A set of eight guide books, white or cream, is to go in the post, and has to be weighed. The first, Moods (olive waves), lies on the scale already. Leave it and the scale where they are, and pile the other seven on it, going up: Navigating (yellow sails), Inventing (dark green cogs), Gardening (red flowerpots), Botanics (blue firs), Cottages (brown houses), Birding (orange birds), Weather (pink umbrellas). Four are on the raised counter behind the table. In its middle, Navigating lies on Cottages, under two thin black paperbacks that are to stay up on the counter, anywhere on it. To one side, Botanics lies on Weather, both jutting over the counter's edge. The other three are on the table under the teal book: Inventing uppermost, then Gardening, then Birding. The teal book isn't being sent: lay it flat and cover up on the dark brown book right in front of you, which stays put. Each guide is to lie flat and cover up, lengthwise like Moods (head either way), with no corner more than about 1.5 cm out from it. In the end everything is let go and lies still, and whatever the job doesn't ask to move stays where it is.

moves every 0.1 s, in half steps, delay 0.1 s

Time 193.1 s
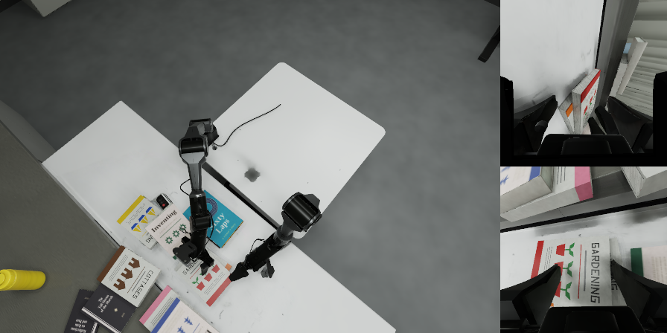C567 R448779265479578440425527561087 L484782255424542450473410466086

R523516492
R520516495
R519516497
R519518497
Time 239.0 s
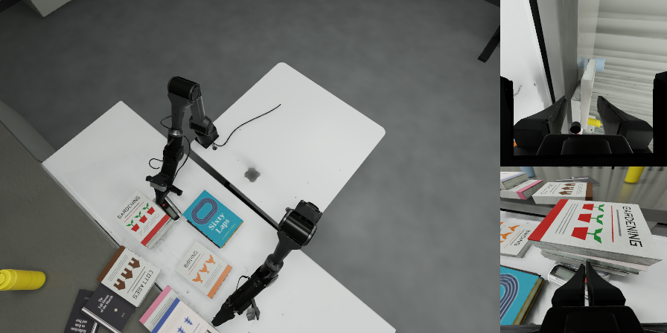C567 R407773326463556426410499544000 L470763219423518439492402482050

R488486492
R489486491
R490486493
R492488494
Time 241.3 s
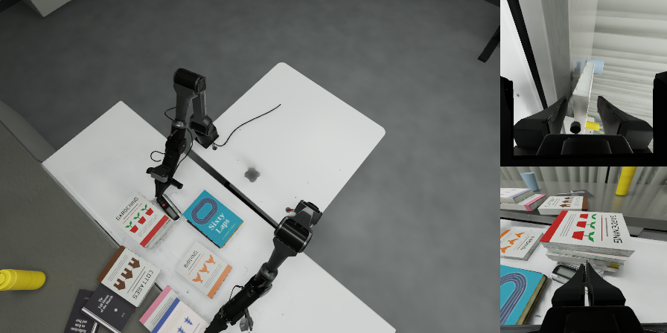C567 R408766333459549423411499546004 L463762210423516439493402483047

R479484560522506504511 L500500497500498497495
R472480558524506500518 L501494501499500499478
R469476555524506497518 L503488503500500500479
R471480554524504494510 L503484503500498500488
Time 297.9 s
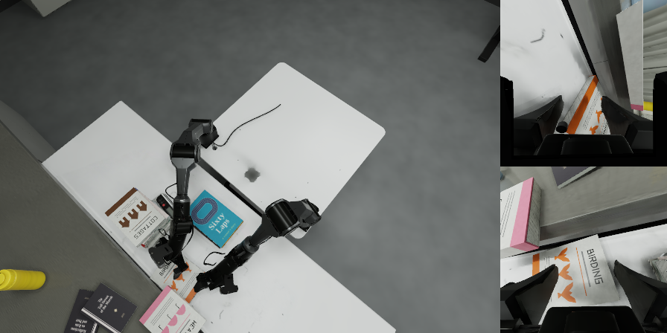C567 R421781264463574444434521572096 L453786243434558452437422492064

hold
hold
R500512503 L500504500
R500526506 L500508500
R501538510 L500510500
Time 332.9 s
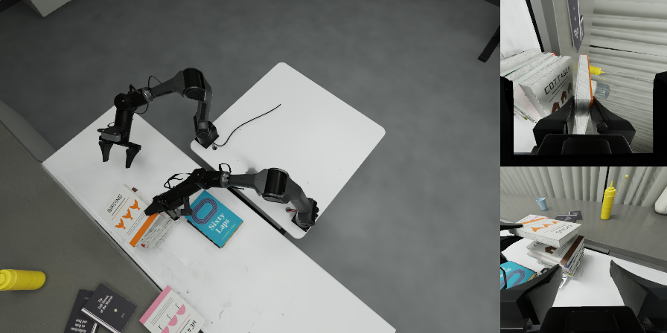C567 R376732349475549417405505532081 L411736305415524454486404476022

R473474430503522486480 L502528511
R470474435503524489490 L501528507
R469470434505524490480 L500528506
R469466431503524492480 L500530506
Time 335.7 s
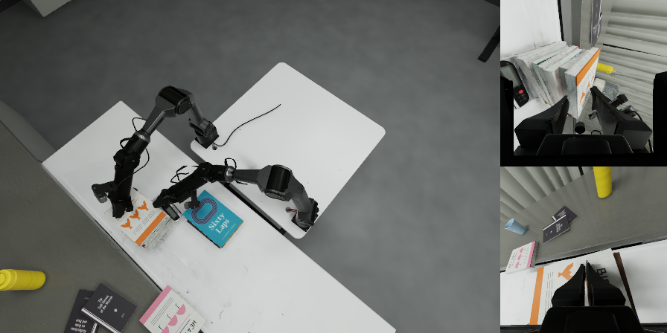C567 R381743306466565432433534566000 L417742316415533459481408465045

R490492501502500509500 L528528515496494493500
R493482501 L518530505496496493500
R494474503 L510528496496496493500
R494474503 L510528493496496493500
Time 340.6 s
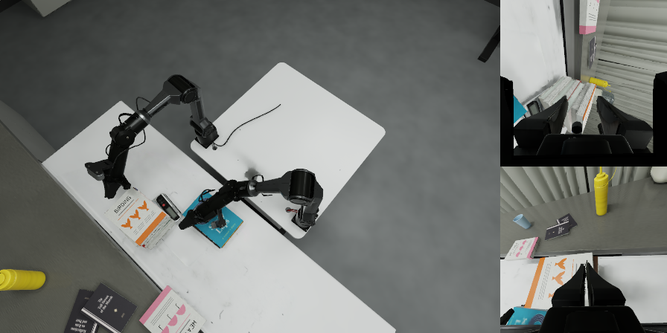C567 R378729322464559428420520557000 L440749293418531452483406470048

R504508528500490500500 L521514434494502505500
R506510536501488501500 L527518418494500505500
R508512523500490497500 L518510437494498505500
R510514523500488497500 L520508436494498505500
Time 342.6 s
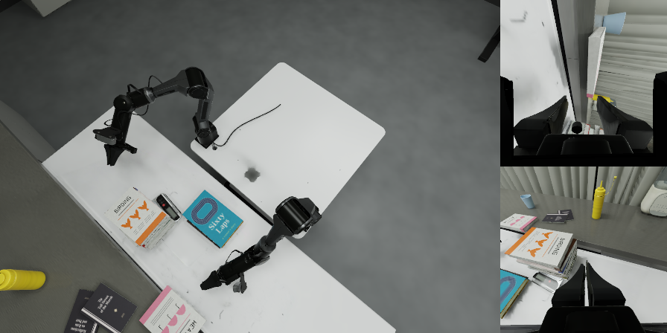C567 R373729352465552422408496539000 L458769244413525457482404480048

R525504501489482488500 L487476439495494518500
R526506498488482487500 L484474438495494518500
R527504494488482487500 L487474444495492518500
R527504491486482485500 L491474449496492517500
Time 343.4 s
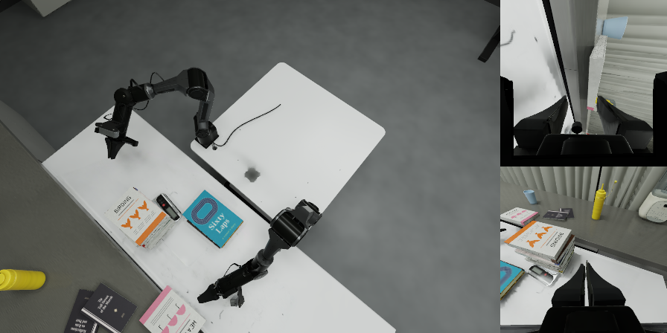C567 R373729358465550421407491535000 L455771236412523458483403482048

R527502486485486484500 L496472457496490517500
R527502486485486484500 L499472457496490517500
R526500481485486484500 L499468463496490517500
R526500478487486482500 L500466470496490517500
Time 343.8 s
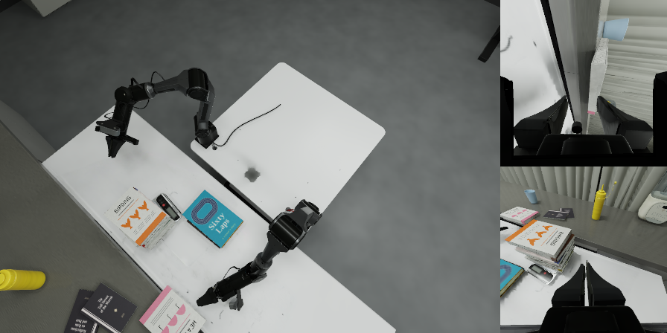C567 R373729359465550421407489534000 L455772233412523458483403482048

R526500476487486482500 L500464473496490517500
R526502476485486481500 L501466475496492517500
R526500476485486481500 L501464475496492517500
R524502478488488484500 L501464475496490517500
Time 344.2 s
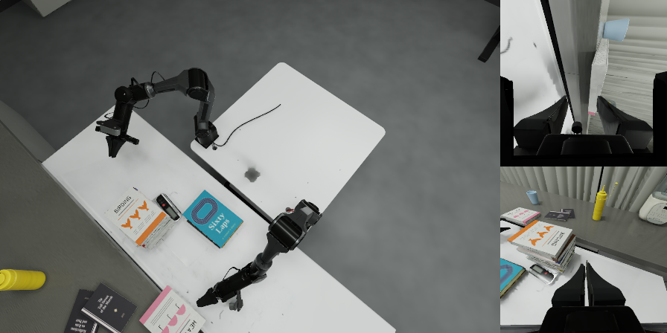C567 R374728358468549419406492533000 L455772232412523458484403482048

R516504485491490487500 L501468477498492515500
R510504491495494491500 L501478483500494511500
R507504496497496494500 L502488490500496506500
R504502499 L502494496
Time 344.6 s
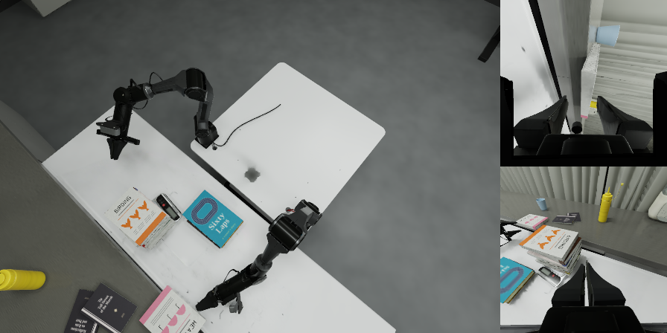C567 R376729356473547416405498530000 L454768230412517455490402483048

hold
hold
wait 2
L491498490
L481498479
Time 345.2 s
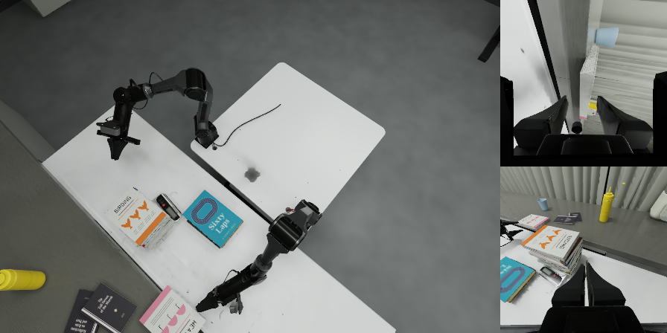C567 R376729356474547416404499529000 L454768229413516454491402483048

L476500471
L477506469
L479510468
L479508468
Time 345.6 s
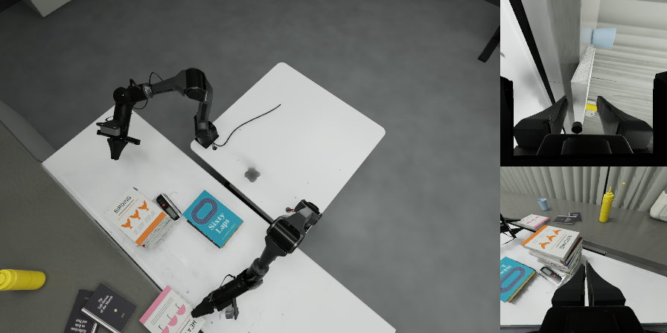C567 R376729356474547416404499529000 L450766224412514454493402483048

L487508480500500497494
L495506491500500497494
L500498500500500497482
L501488501500500497485
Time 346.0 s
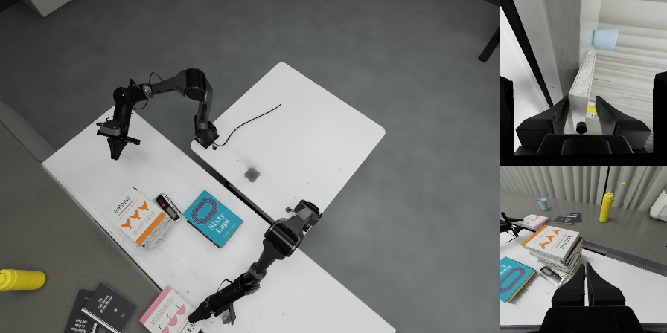C567 R376729356474547416404499529000 L448767221413515454492402483037

L501484501500500497478
L501480501500500497485
L501472501499502499475
L500474500501500499476
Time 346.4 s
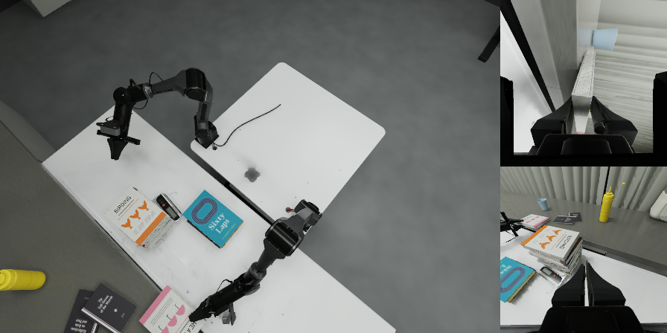C567 R376729356474547416404499529000 L448766221412515454491402485023

L500480500503500500478
L500482500503500500478
L500470500501500501478
L500458500501500504490
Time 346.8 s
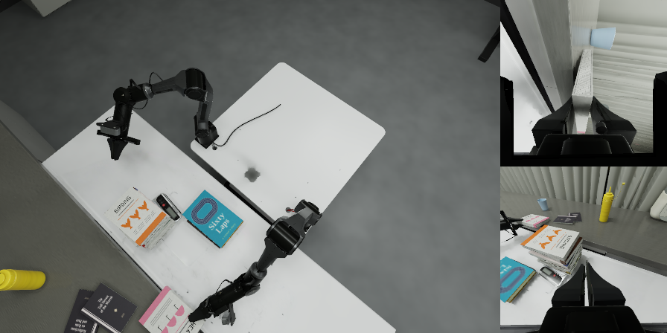C567 R376729356474547416404499529000 L448765221413517455490402484023

L497426508497498506490
L492392518493496507490
L487372539488496508490
L481362556488498511479
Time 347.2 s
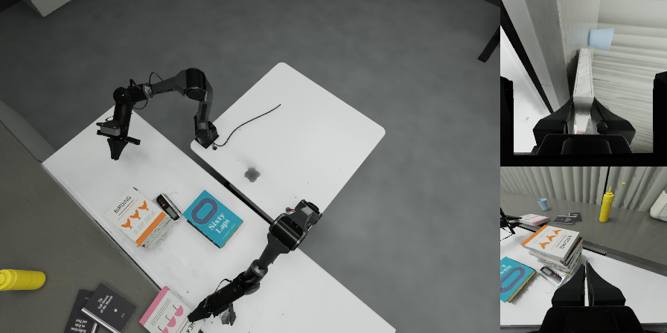C567 R376729356474547416404499529000 L448758223414520453487402482022

L476358571488500514479
L473360577487502515479
L474364578487502515490
L477368578488504514490
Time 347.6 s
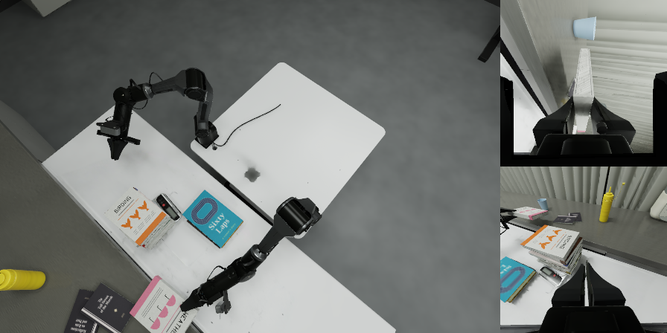C567 R376729356474547416404499529000 L444743234414517452488402486022

L477370578488504514490
L477366578487504515490
L471376581487504518490
L467388582486506521490
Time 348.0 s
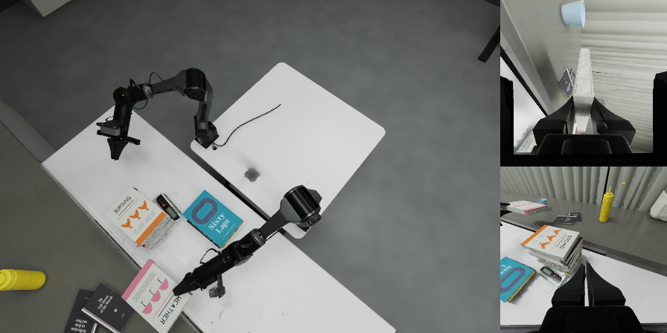C567 R376729356474547416404499529000 L440732246413517453488402488022

L473408568488506519490
L470424568489504518490
L467432574489504518490
L471434562488502519490
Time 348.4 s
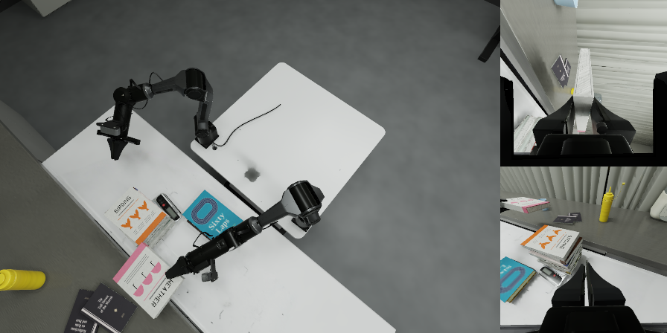C567 R376729356474547416404499529000 L434728257412515455489401488022

L467434568488502519490
L465434568488500519490
L469438555488498519490
L466442561491498517490
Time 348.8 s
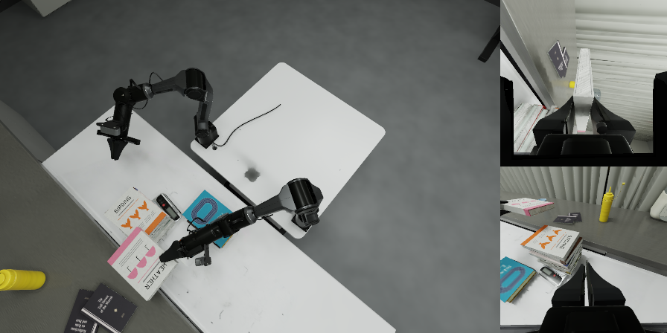C567 R376729356474547416404499529000 L429727269411513457492401488022

L465446568491498514490
L468446560490498512490
L468448565490498509490
L466450569493498507490
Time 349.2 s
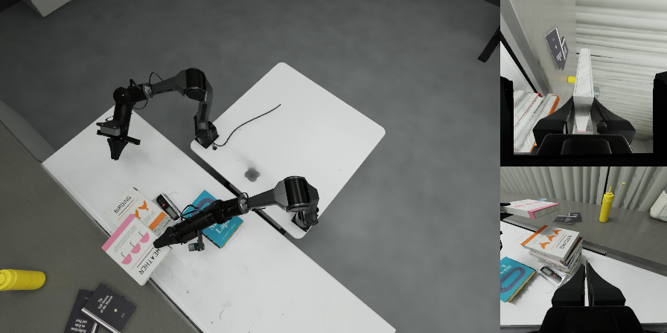C567 R376729356474547416404499529000 L423726279411512456494401486022

L469450561493498507490
L466450569494500505490
L464452576496502504490
L466452572494504503490
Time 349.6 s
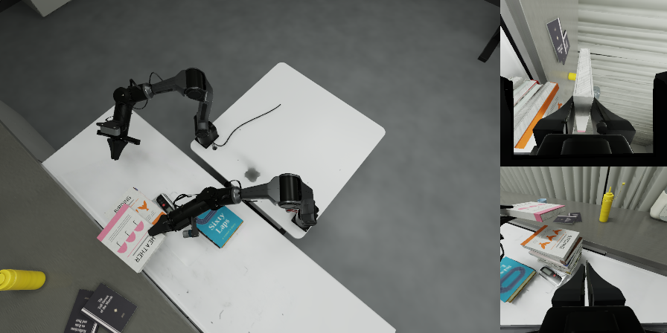C567 R376729356474547416404499529000 L418726289413514453493402483022

L464456579497508500490
L463458578497510500490
L464458576499510501490
L472454561496512504490
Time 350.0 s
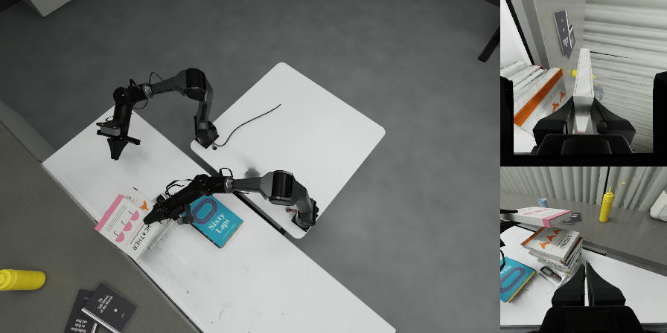C567 R376729356474547416404499529000 L413728298416521451489403477022

L478462550493516504490
L480466540491518505490
L480466537491518508490
L480464537491518508490
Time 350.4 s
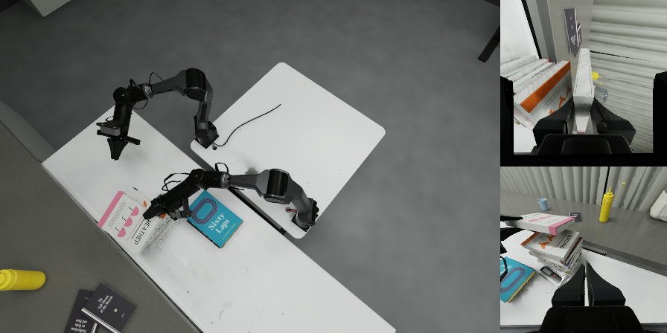C567 R376729356474547416404499529000 L412732301417526450486404474022

L480460540493520510490
L481450539491520511490
L483448538490520512490
L480448537490522512490
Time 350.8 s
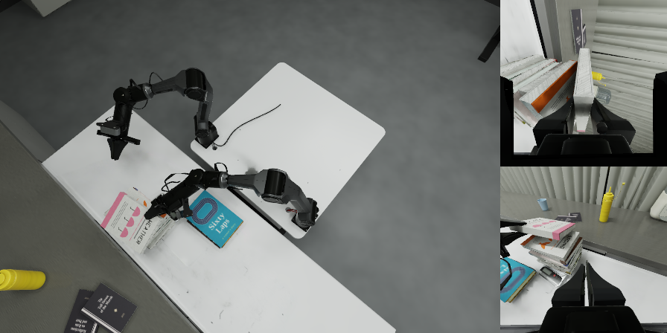C567 R376729356474547416404499529000 L411735302418528450484405472022

L480452537491522511490
L480454537491522511490
L480450537490522512490
L480448537490522512490
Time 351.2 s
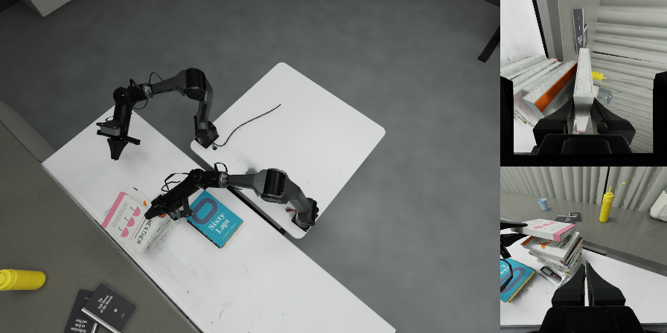C567 R376729356474547416404499529000 L411736302418529450484405472022

L480448537490522512490
L480448537490522512490
L481448539490522512490
L481448539490522512490
L483450535490520509490
L486456526491518508490
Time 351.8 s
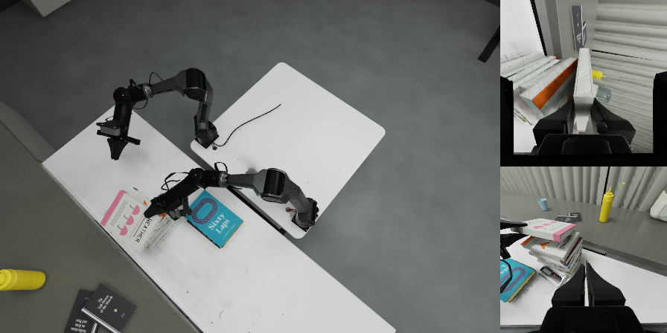C567 R376729356474547416404499529000 L410734305416527453485405474022

L492466515493512507490
L498476507494506505490
L501486499
L503494494
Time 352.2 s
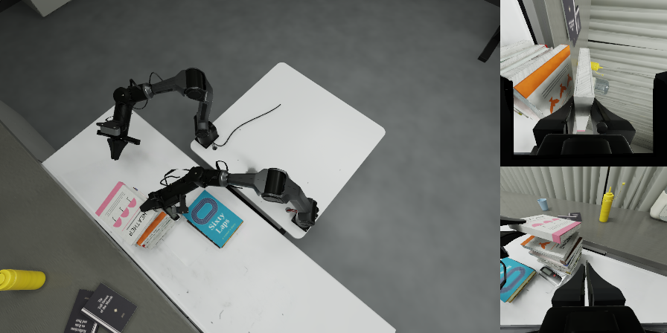C567 R376729356474547416404499529000 L408730307412522458486403478022

L502500496
L502504496
L502504496
L502504496
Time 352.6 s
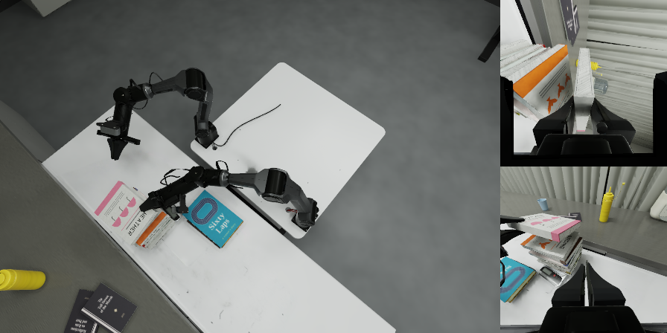C567 R376729356474547416404499529000 L408730307412522458486403478022

L502504496
L503504497
L501504499
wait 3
R493492471502506493500 L501510504
R487484444503514486500 L504518510500504500490
R481480438503516486500 L504518510
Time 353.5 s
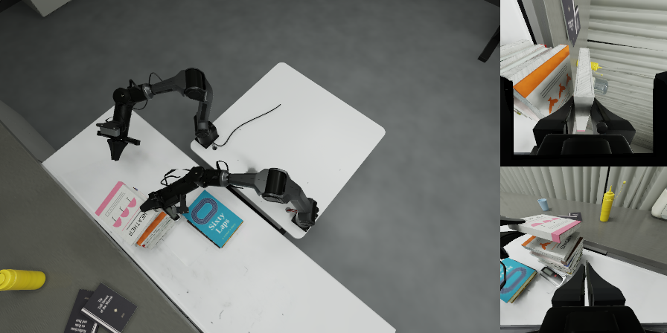C567 R377729353476549416405504529000 L409731307412523458486404477022

R473472435503522489500 L501520510
R472468431503522489500 L498520510
R473466438502522490500 L497520508
R473464435500524492500 L497520508
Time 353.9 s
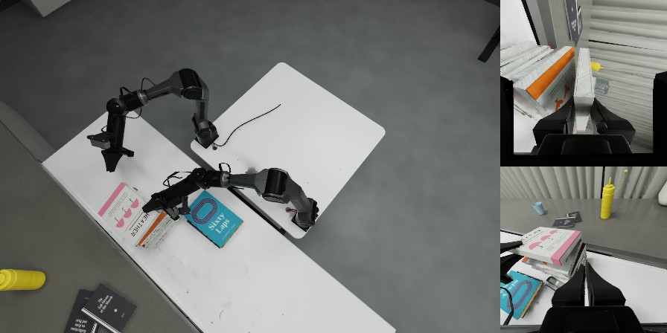C567 R375727341475554420408514538000 L409734308412522459486404477022

R473460430502526493500 L495522507
R470460438500524497500 L497522506
R476468435500526497500 L496526504502502496504
R482474430500528497500 L496528504506502492500
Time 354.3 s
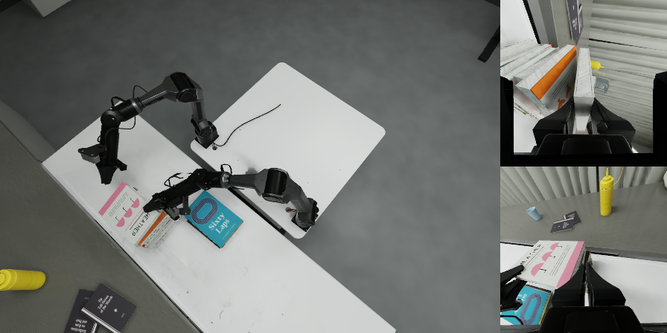C567 R374726330475560424414522546000 L409735308411522460487404477022

R481474438497528500500 L496528504506500492500
R490482439496526501500 L496526501507500490514
R495488439494526505500 L496524498507498490509
R494484446494524508500 L496526498509500489505
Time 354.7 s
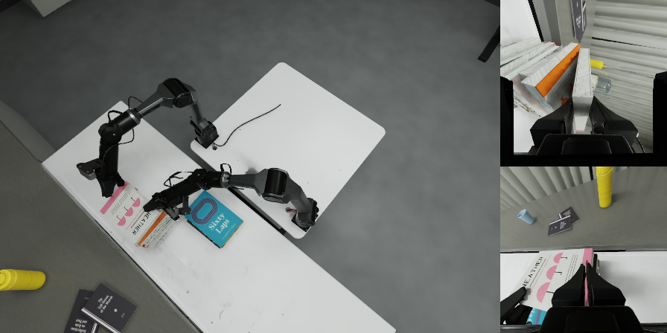C567 R377732319474567431423529557000 L409736309411525461485405474032

R498484442493524510500 L494528500509500489513
R501482439490522509500 L494530500509502489514
R500482443490520512500 L494526503509502489508
R493488463489512515500 L494524505506502492500
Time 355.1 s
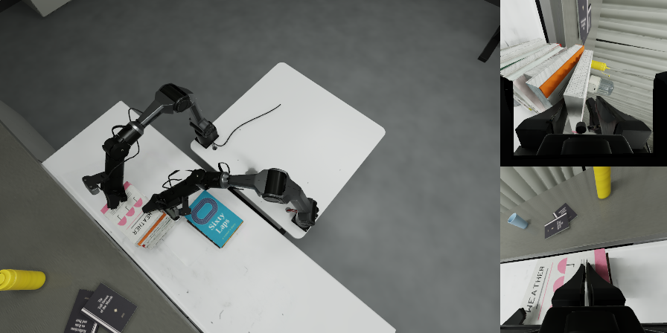C567 R380736310471570434433534566000 L409738308413530461481407470045

R485498478492506518500 L493520507505502493500
R482510489494502520500 L493518507
R483522494496502520500 L493518507
R485520498499500517500 L494514508
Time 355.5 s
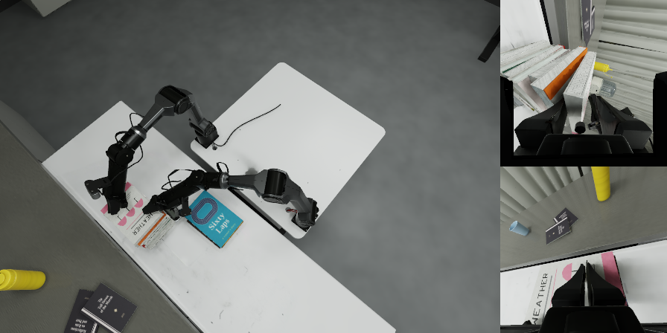C567 R380737307467566432435536567000 L409739308414533461479407469045

R487516501502498517500 L494508505
R489514502506496516500 L506500516
R489514502506496516500 L516500526
R489514502506498516500 L524500535
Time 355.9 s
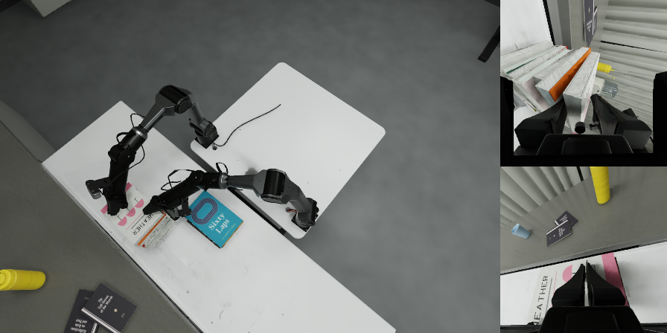C567 R380737307466565431435537566000 L409740308414533461479408468045

R489514502506498516500 L532500547
R489514502505498514500 L536500548
R490512504505498512500 L538500547
R490510504505498512500 L536498543
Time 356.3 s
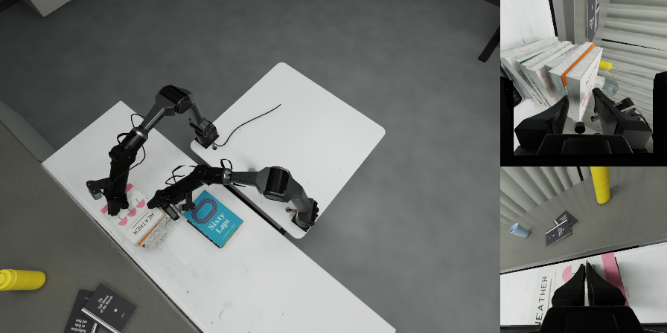C567 R380738307466564432434536566000 L413738316413532464480408467045

R490508504505498512500 L538514533
R490492504505498512500 L529530517496496493500
R491480502505498512500 L518536505496496493500
R490472504505498512500 L511534498496496493500
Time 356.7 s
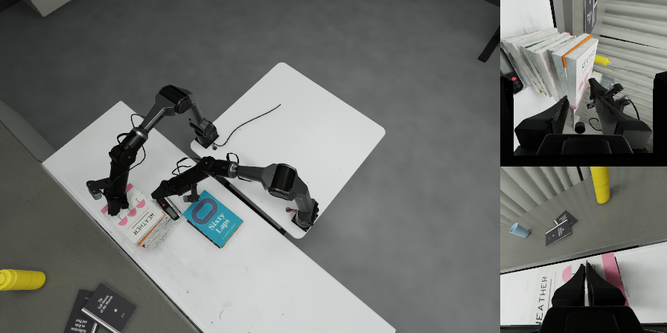C567 R380738307466565432434535567000 L417735321412530464482408466045

R490472504504498513500 L510534493495498491500
R490466504501498513500 L510534493495498491500
R490460504499498514500 L509534495495498491500
R490454504499500514500 L507528496496498493500
